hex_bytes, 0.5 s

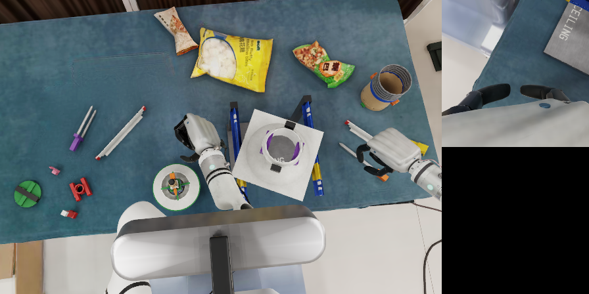R 364 949 173, -36 91 -23, -54 0 84, 12, tips 3 103 113, -13 117 145, -18 69 92, -34 75 80, -50 77 69. L -93 936 220, -48 87 -11, 3 14 99, 55, tips 0 90 128, 16 137 147, 20 69 88, 37 74 78, 53 78 69. Camera 1119, 0 97 23, 100 0 0

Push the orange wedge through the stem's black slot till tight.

800800800800800800D688008008008008008008008008008008008008008008007D364597997F91F6F3692800800800800800800800800800800800800800800800
